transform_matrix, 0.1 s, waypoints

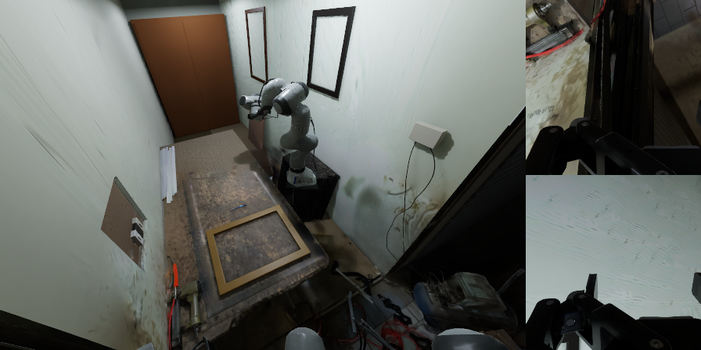R 270 -1020 373, -39 -74 -54, 88 -47 0, 87. L 345 627 389, 46 2 -89, 0 100 3, 87. Camera 60 583 1001, 13 -76 -64, -99 -13 -6
right matrix: 0.255 0.884 -0.391 0.270 0.481 -0.467 -0.742 -1.020 -0.839 0.001 -0.544 0.373; gripper: 0.087
left matrix: -0.890 -0.001 0.457 0.345 0.011 1.000 0.023 0.627 -0.457 0.025 -0.889 0.389; gripper: 0.087

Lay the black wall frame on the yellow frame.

right matrix: 0.255 0.865 -0.433 0.238 0.454 -0.503 -0.736 -1.029 -0.854 -0.009 -0.520 0.394; gripper: 0.088
